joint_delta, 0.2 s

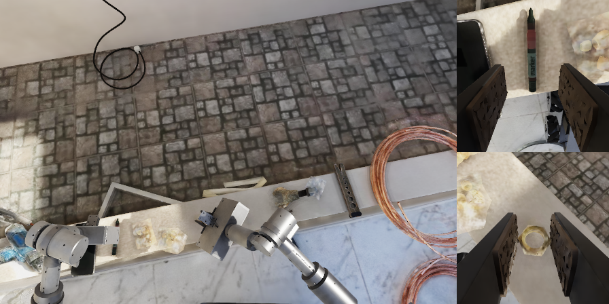R joints 144 -115 -104 -65 25 69 -15, 460 161 81, 30 54 -79, 88 -47 1, 24. L joints 66 102 -96 -108 -12 122 -21, 401 446 99, 7 1 -100, 4 -100 0, 38. Camera 340 64 972, 35 2 -93, 2 -100 -2

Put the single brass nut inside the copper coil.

R458543515416517548492476 L496501498501500501496499
